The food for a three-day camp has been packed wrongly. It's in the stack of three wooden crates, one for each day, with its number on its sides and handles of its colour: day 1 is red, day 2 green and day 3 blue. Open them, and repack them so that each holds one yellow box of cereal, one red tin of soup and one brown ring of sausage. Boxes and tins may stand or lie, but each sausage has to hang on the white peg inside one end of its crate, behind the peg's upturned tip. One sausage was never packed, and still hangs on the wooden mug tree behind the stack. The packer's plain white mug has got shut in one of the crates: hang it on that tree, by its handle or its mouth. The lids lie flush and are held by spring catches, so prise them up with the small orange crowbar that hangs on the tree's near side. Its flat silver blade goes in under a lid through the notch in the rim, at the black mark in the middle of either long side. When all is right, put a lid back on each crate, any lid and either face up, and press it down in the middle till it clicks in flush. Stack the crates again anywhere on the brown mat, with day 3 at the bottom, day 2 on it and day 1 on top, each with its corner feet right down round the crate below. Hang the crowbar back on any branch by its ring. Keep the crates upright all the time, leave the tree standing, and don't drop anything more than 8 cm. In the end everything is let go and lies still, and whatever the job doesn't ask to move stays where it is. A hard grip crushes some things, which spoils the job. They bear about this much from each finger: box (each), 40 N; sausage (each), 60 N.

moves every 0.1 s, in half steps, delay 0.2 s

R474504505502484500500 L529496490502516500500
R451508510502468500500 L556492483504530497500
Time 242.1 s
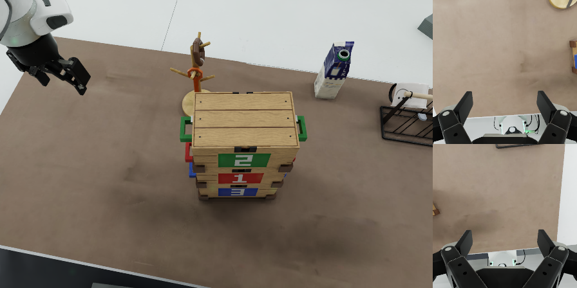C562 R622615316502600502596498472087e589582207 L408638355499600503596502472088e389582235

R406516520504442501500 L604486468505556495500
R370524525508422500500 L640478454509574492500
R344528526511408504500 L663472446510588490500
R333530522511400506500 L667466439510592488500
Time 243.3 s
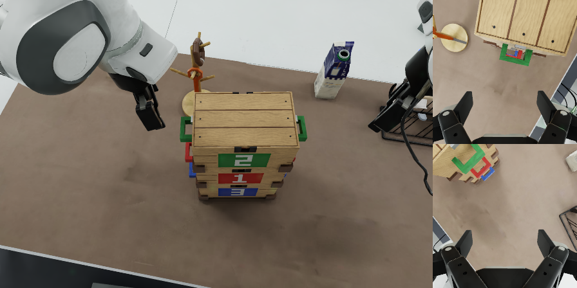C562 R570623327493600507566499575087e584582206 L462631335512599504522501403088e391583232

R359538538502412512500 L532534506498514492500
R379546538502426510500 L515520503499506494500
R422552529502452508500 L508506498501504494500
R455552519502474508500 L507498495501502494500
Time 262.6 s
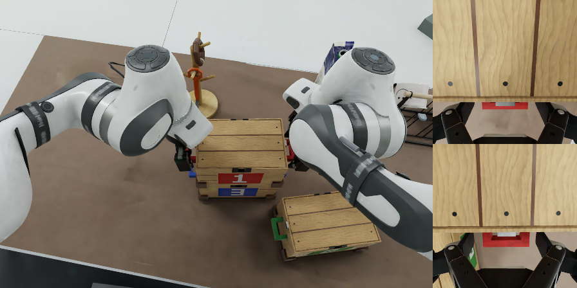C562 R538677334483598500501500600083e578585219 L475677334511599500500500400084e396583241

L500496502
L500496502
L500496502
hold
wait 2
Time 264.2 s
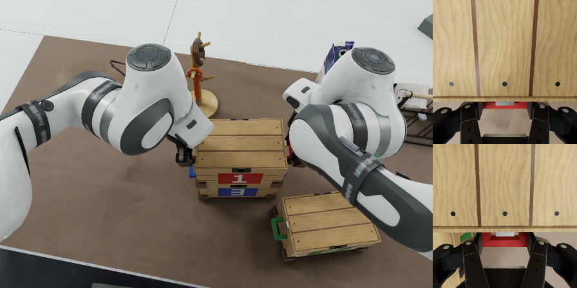C562 R538677334483598501501500600057e578585220 L475677334510599500499500400058e396583241

L500500502
L500502500
L500502500
hold
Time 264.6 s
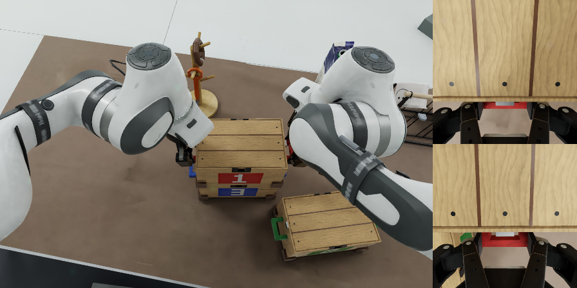C562 R538677334483598500501500600057e578585220 L475677334510599499499500400058e396583242

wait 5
R500486500 L500488500
R500472500 L500472500
R500456500 L498456500
R498442498 L498442500
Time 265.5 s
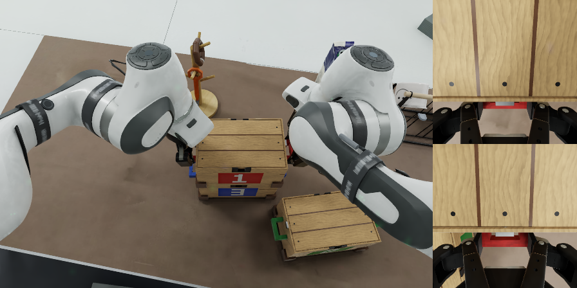C562 R538677334483599499501501600057e578585220 L475677334510599499499499400058e396583242

R464436503504496501490 L464434495502494500490
R430436506504490501490 L430432485502490500490
R387444506504486501490 L389438475504484499490
R357454508506480501490 L361446466504480497490
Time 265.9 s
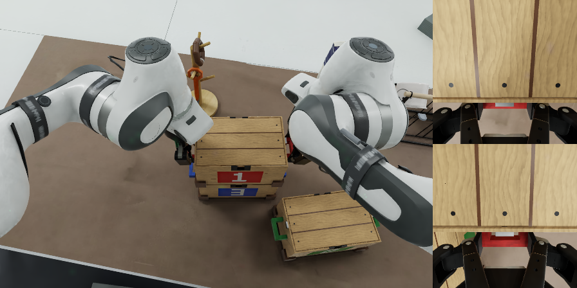C562 R536674334484599497500503600057e577585221 L474674333509600498500498400058e396583240

R342462506506476501490 L347454457505476493490
R340466507504474501490 L346458451504474491490
R342468506504474501490 L352460450506474489490
R347466508504474501490 L356462451506474489490
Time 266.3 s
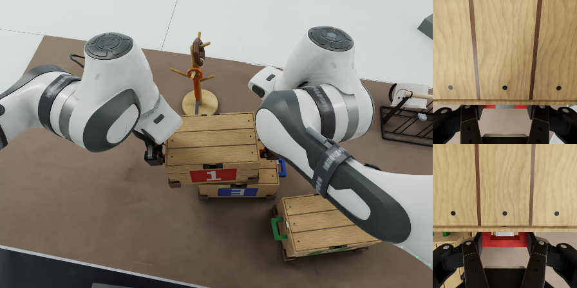C562 R517670335483599497494502600057e573588226 L454670331505600498506498400058e392583229

R349478509504474501490 L361472454506474489490
R351488509504474501490 L363484455506476487490
R355510510504476501490 L368506459506476489490
R358528512504476501490 L370524462508476488490
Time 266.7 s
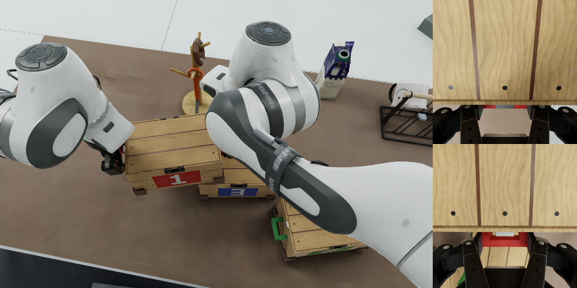C562 R494669335483598495484502599057e565594235 L432669325505600499516498401058e387585214

R364546512504478501490 L377542465508478490490
R368556514506480501490 L382554470511480492490
R370562515506480501490 L385560474511480494490
R370562515507480503490 L385562476511482496490
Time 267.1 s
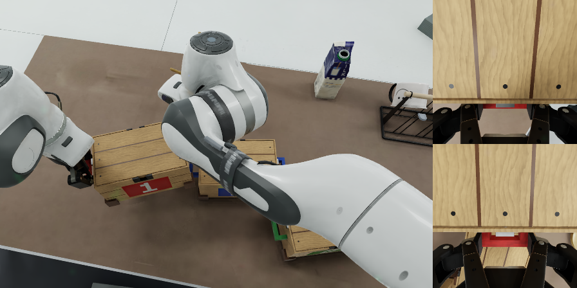C562 R474677335484598492475504597057e556603244 L413676319507600498525496403058e385588205

R381562515507482503490 L394560480511482496490
R391562515507484505490 L405558482511484496490
R423552515507488503490 L435550490511488496490
R452544515507490503490 L459542498511490496490
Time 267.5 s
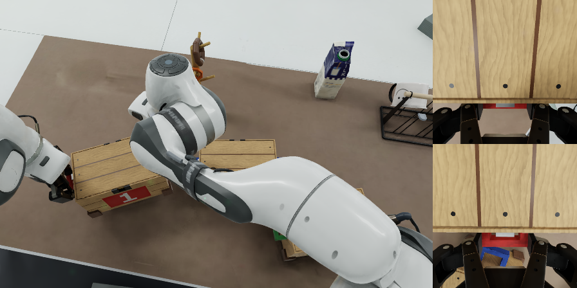C562 R456691335486599491468504595057e546617250 L397690315508600498532495405058e385589201

R475530517507494505490 L480532504512494498490
R489524516507496505490 L492526512512496498490
R493510518507498507490 L497516515510498498490
R497502515507498505490 L499510515510498498490
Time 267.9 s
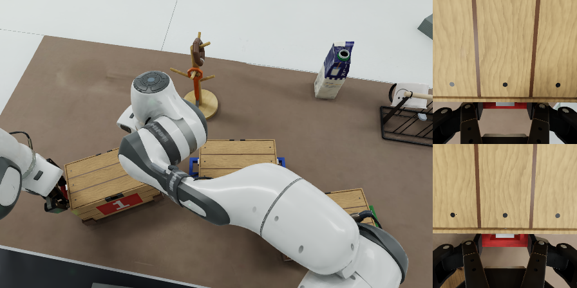C562 R449703335487599490465504593057e540626253 L390701312509600499536496407058e386589202

R498494513507500505490 L498502513509500496490
R498498513507500505490 L500500510507498497490
R500502512505500505490 L502500510507498497490
R500504510505500505490 L502502508507498497490
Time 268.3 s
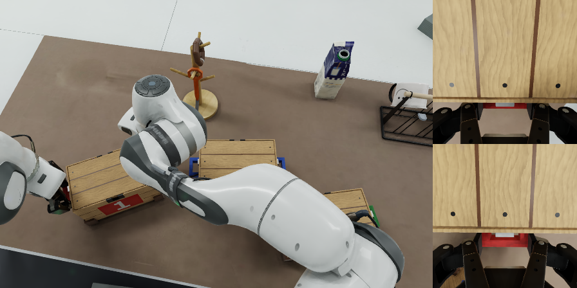C562 R448705336486599491464504593057e539628254 L390704313508600501536498407058e386588204

R500506510505500505490 L502504508506498497490
R500510510505500505490 L502508508506498497490
R500510510505500505490 L502508508506498497490
R500510510505500505490 L502508508506498497490
